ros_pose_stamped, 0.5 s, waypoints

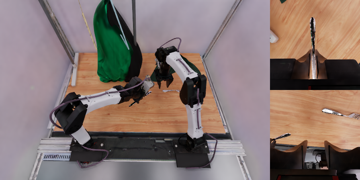R 360 -160 121, -7 -1 -100, 18 -98 0, 50. L 284 -14 96, 42 -52 -74, -81 -59 -4, 10. Camera -111 12 859, 51 2 -86, 2 -100 -1
right_pose: {position: {x: 0.3597, y: -0.1604, z: 0.1212}, orientation: {x: 0.995, y: 0.092, z: -0.037, w: 0.004}}
right_gripper: {position: 0.0502}
left_pose: {position: {x: 0.2844, y: -0.0138, z: 0.0963}, orientation: {x: 0.829, y: -0.430, z: 0.327, w: 0.145}}
left_gripper: {position: 0.0104}

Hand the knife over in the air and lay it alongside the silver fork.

right_pose: {position: {x: 0.3314, y: -0.1259, z: 0.1145}, orientation: {x: 0.945, y: -0.324, z: -0.049, w: -0.009}}
right_gripper: {position: 0.0503}
left_pose: {position: {x: 0.2653, y: -0.0569, z: 0.1027}, orientation: {x: 0.865, y: -0.358, z: 0.329, w: 0.119}}
left_gripper: {position: 0.0000}
